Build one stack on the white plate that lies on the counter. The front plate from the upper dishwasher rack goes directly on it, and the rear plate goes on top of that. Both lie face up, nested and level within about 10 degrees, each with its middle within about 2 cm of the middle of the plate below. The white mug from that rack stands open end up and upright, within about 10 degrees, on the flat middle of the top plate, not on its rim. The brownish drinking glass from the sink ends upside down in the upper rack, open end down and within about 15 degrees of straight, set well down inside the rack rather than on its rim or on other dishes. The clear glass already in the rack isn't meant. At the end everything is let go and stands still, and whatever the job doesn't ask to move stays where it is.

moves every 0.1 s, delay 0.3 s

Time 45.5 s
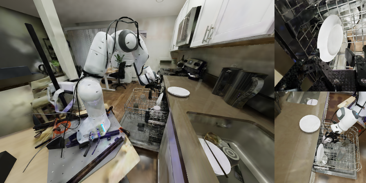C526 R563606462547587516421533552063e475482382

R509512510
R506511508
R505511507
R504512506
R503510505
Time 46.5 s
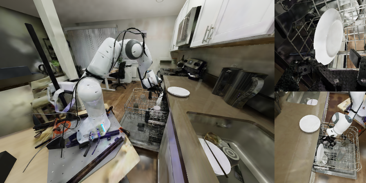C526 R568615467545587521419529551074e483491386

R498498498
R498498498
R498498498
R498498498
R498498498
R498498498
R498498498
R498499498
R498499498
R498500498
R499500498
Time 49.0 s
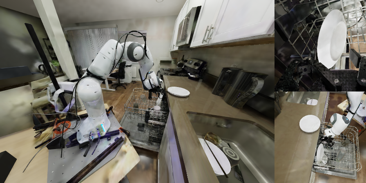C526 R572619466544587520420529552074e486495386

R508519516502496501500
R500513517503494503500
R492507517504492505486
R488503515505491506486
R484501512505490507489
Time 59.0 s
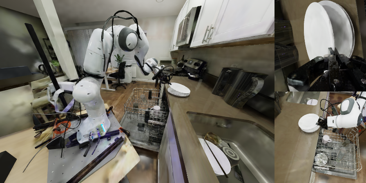C526 R586570434569559459449581530005e474478375

R503503490497499498495
R503503490496499498495
R503503490496499499495
R503503490496499499495
R502503490497499499495
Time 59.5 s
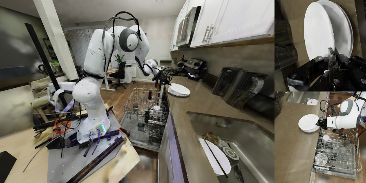C526 R586572433570559459449581530005e475479375

R501502492
R500501494
R499500497
R498500498
R498500499
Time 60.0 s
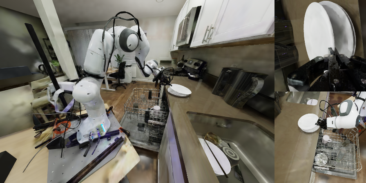C526 R587572432571557459450582527005e475479374

R498500499
R498500499
R498500499
R498500499
R498500499
R498500499
R498500499
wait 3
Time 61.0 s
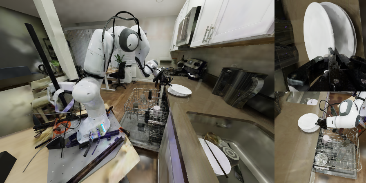C526 R587573431571557459450582527005e475479374

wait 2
R500499501500501500521
R500499501500501500521
R499500501502501503519
R499501501503500505509
R500501502508500512500
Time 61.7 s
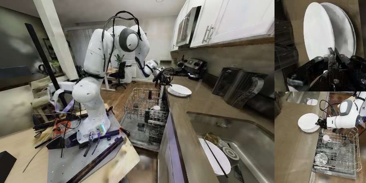C526 R587573431571557459450582527011e475479374

R502502503512498519500
R502502507515497523500
R502500509517496524500
R497497514515496521500
R492495518513496517500
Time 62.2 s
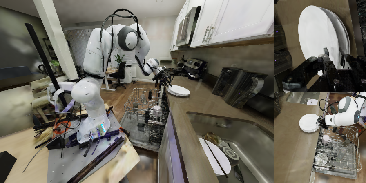C526 R584574430562568461441573535025e475478372

R485489522509494513500
R479485524507493511500
R471490520501485508500
R465497513496477506500
R456518502489465504500
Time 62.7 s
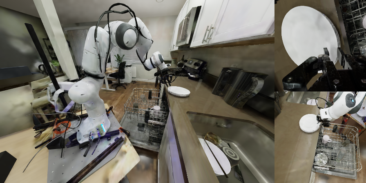C526 R580572433543586474426551544025e474476367

R451534495484456502500
R447546488481449500500
R446551485479445499500
R448554485479443500500
R451554487480443501500
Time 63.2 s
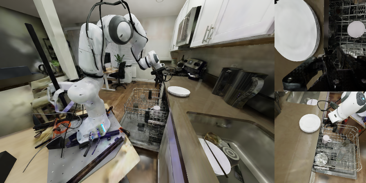C526 R566575438544587480413547512025e467471365

R463559491482445506540
R474565496483447511540
R490574502484450517540
R501584510485452521540
R509591515487456523540
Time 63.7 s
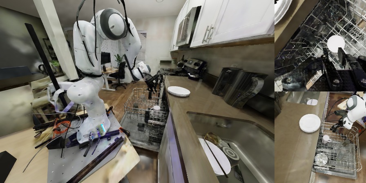C526 R547596432552585489427538444033e463469364

R514594519489459523530
R516590520493468519520
R517584518496476514510
R516572515498485509500
R516562513500491504500
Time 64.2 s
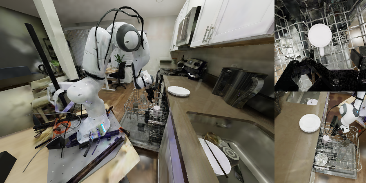C526 R544621430535593493462507408083e480480363

R513547513500494501500
R511535513501495500500
R509523512501496499500
R508515511501497499500
R507512509501497499500
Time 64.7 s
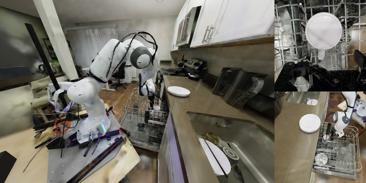C526 R547642431526596494474500403088e495496363

R506510508501497499500
R505511507501497499500
R504511506501497499500
R503511506501497499500
R502508506
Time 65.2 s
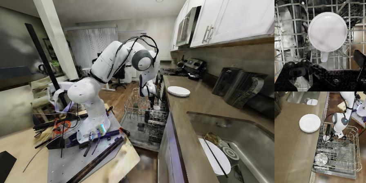C526 R549644432526596494475501403088e497499364

R501505504
R501501502
hold
R500497499
R499497499
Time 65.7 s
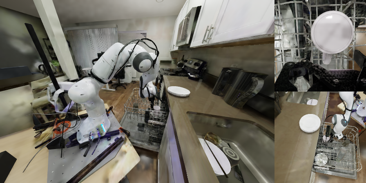C526 R549648434527596495478501402088e498501366

R499498499
R499498499
R499498499
R499498499
R499498499
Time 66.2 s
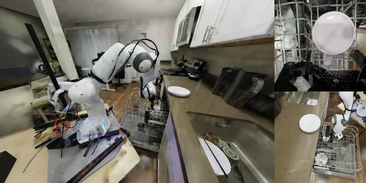C526 R550648434527596496478502402088e498501366

R499498499
R499498499
R499498499
R499498499
R499498499
R498499499
R498499499
R498500499
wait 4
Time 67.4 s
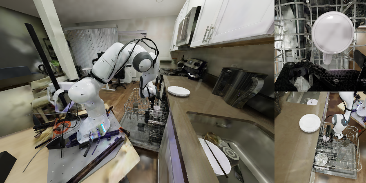C526 R550647434527596496478502402088e498501366

R502500500
R504500499
R509500499
R514500498499500501500
R521500497
R525502496
R525504496
R523507496499500503500
R518509497498500503500
R514511498498500503500
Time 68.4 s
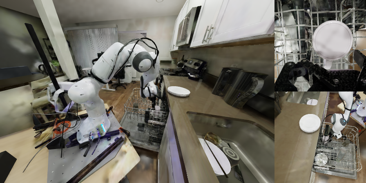C526 R554645433528596496478502403088e498501365

R509511500499500503500
R505511501499500503500
R504510500499500503500
R503510500499499503500
R503509500499499503500
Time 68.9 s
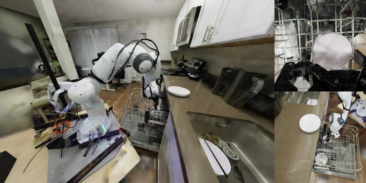C526 R559645432528596495477502403088e499502364

R503509500
R502507501
R501504501
hold
hold
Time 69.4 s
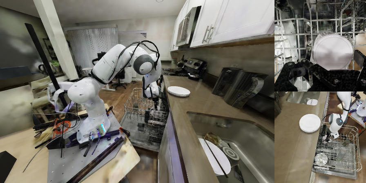C526 R560647431526596495478501403088e500504364

R499497501
R499497500
R499498499
R500498498
R500498498
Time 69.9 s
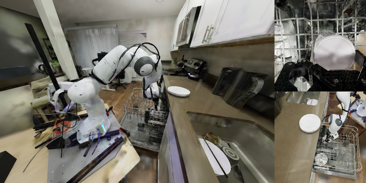C526 R560648432526597495478501402088e500505364

R499498499
R499498499
R499498499
R499498499
R499499499
R499499499
R499499499
R499499499
R499499499
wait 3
R500500499500501500460
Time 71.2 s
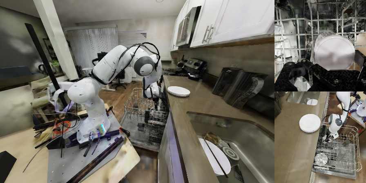C526 R560648432526597495478501402088e500505364

R500500500500501500460
R500499500500501500460
R500499500500500500460
R500497500500500500460
R499494500500500500460
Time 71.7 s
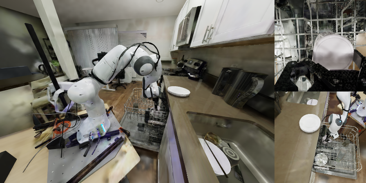C526 R560647432526597495478501402083e500505364

R498485500
R496476500
R494462501
R494450501
R491437500
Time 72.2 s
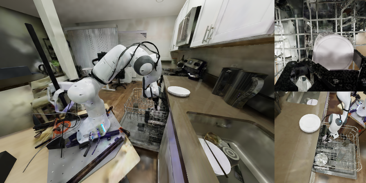C526 R559647432525597495477501403083e499503364

R488428499
R484428498
R482430499
R484444499
R488458498
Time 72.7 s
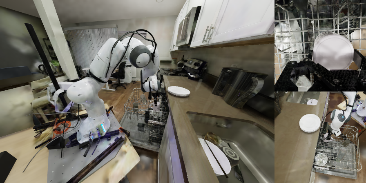C526 R556630433524597495477501403083e493493362

R494474497
R500485498
R503491500
R505493502
R506492503
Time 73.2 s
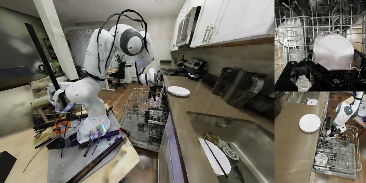C526 R550614433525597494477500403083e483481360

R507491504
R507492504
R506493504
R505496504
R503498503
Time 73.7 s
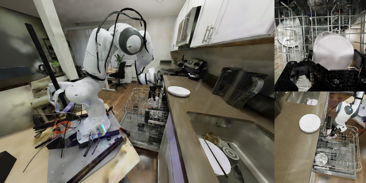C526 R550614432525597494477500403083e482480359

R501500502
hold
hold
hold
R499496499500505501490
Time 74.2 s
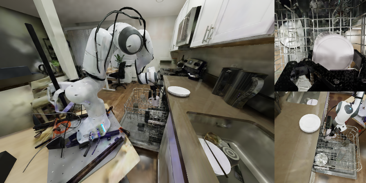C526 R551612433526596495478501402083e481480359

R499490498501509502490
R497472494502522503490
R495455489502534505490
R494436483503547506490
R493424480502555506490
R494422474502559505490
R495424470501562504490
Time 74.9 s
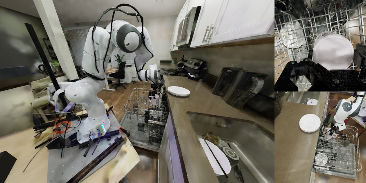C526 R550606432518598494457502410083e478477358

R499431465500563502490
R503437461499564501490
R507443459498565500490
R510446457498566500490
R514454457498566500490
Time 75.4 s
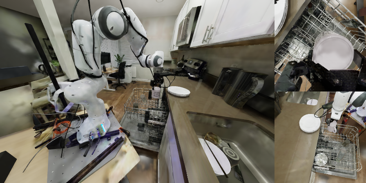C526 R548579425503599490407500462083e462468359

R517461457498566500490
R522473458499566500490
R525482458499566501490
R528489459499566501490
R529493460499566502490
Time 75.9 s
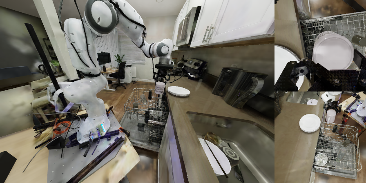C526 R552561411495599491408499540083e455465358

R531495462500566502490
R532497463500566502490
R534502465500562503490
R535507467500558503490
R535516472500549503490
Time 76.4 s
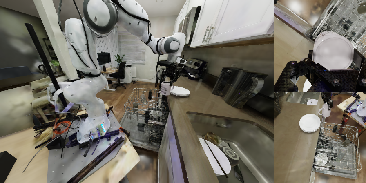C526 R561557397491600497466499594083e457465355

R535523477500541503490
R530527484499531503490
R527529489499523502490
R521527494499515501490
R515524496499509500490
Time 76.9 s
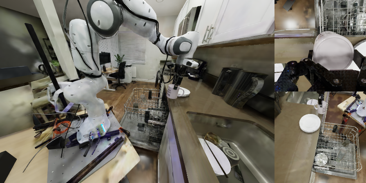C526 R572559387490599504526498596083e464468352

R511518496498506500490
R509514496497505500490
R507510495497504500490
R507508494497504499490
R508507493497504499490
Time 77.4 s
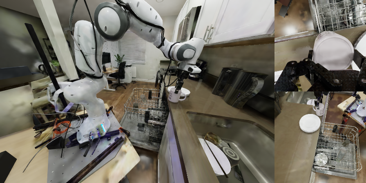C526 R576566386489599508539497592083e470471350

R508507493497504499490
R507508493497503499490
R507508493497503500490
R506507494497503500490
R505505496
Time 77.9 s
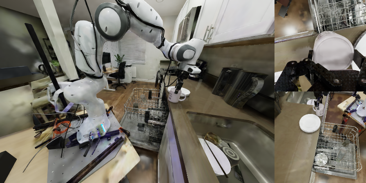C526 R576566386489599508540497592083e470471350

R503504497
R502504498
R501504498
R500503499
R500503499
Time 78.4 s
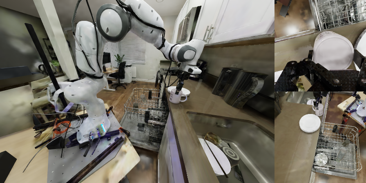C526 R578567385490599506543499590083e471472351

R499503499
R499503499
R499503500500499500514
R499503500500499500506
R499503499499499497506
R499503500497499494500
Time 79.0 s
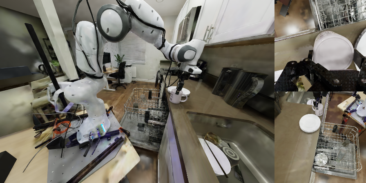C526 R578567385490599505543499590083e471472351

R499500500493500485500
R497498500489500478500
R492496499485500470500
R487493498482501464500
R483493497482501462500
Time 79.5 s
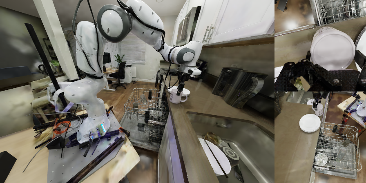C526 R581570385497600502542499591088e470472351

R480494496483501462500
R479496495485500464500
R481498494486500465500
R485498494487500467500
R488497494488500467500
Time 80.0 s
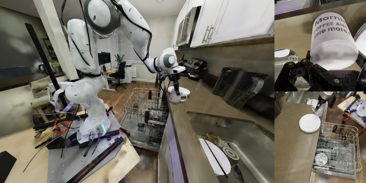C526 R584571386541589479542502591088e459466356

R490496496488501467500
R492495495487502467500
R494496496486502467500
R496499497486502466500
R498505497486501466500
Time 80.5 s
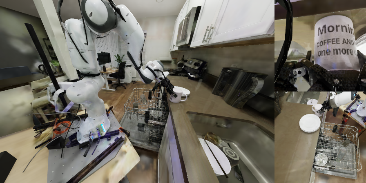C526 R582573385573560467541501591088e456465358

R499510496486501467500
R501514496489500473500
R502516496491501478500
R503511496494501485500
R504505495496501491500
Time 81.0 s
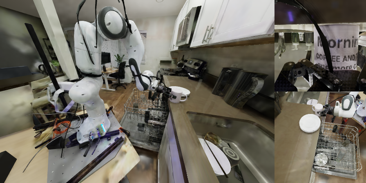C526 R582574384589518459542501591088e465470363

R504498496498501495500
R503492496499501497500e504502495
R501489496499501497500e500499494
R499490496
R499492495
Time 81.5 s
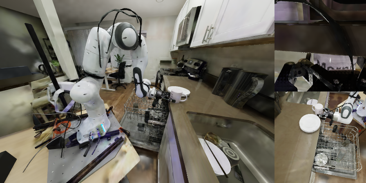C526 R583581384591502459541501591088e477478367

R498493495
R498494495
R498496496
R498498498
R497498499
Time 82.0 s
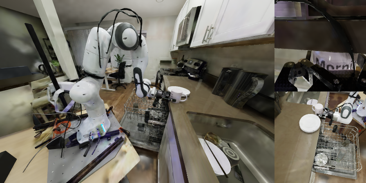C526 R583579383591500458542500591088e477478366

R498499500
R498499500
hold
hold
hold
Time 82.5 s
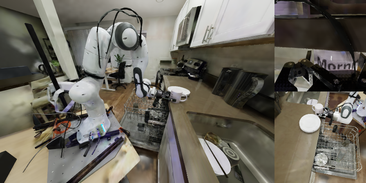C526 R583579383591500458542500591088e477478365

hold
hold
hold
hold
hold
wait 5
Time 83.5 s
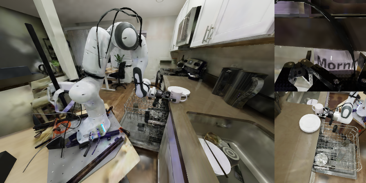C526 R582578383591500458542501591088e477477365

hold
R500501500501500501460
R500501500501500501460
R500500500501500501460
R500500500501500501460
R500496500501500501460
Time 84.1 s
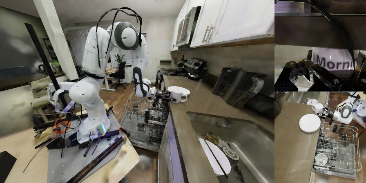C526 R583578383591499458542501591084e477477365

R500491500501500500460e496495493
R499477499e486488491
R499463499
R499450498
R497442498
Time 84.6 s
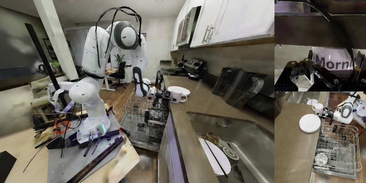C526 R582578383591501459541500591082e475476365

R496449498
R495458498
R495473498
R497485497
R499491497
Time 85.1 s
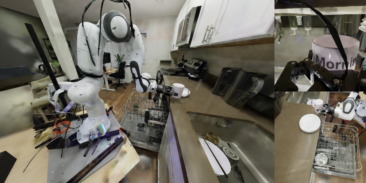C526 R583565384591501459541500591082e467470362

R500494497
R501493498
R502492499
R502492499
R502493500
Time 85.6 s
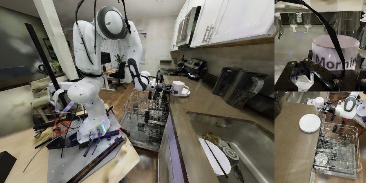C526 R581561383591501459541500591082e462468362

R502495500
R502498500
hold
hold
hold
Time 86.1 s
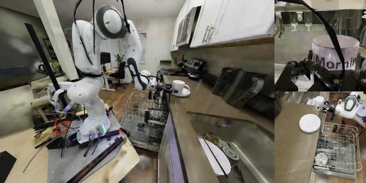C526 R581559383591500458542500591082e461468362

hold
hold
hold
hold
hold
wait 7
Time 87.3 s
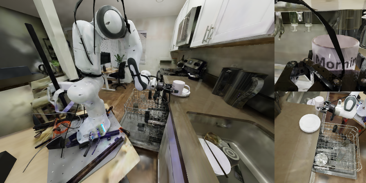C526 R582560383591500458542500591082e462468362

R500497501495500502490
R501496502490500504490
R502492505478500511490
R503487507467500516490
R505483510455500522490
R506480514448499526490
R508481519443499529490
